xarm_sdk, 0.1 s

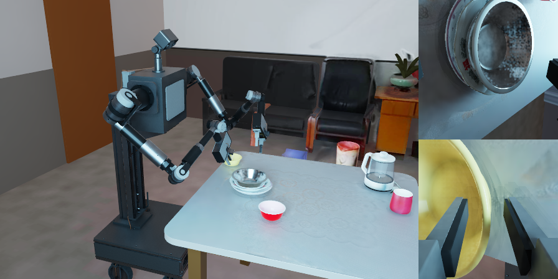R 420 116 39, 21 48 -85, -1 -87 -49, 23. L 595 47 168, 12 -68 -72, -11 -73 67, 82. Base. Head 0 46. Camera 947 -1752 874, -31 89 -34, 95 33 0
right.set_servo_cartesian([419.9, 116.3, 38.8, -150.1, -10.4, -6.4])
right.set_gripper_position(235)
left.set_servo_cartesian([595.3, 47.5, 167.7, 137.1, -9.2, 0.1])
left.set_gripper_position(850)
base.move(0.0, 0.0, 0.0)
head.move(0.0, 45.8)

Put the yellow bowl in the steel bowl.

right.set_servo_cartesian([420.4, 116.7, 38.4, -150.1, -10.4, -6.4])
right.set_gripper_position(14)
left.set_servo_cartesian([595.5, 47.5, 167.9, 137.1, -9.2, 0.1])
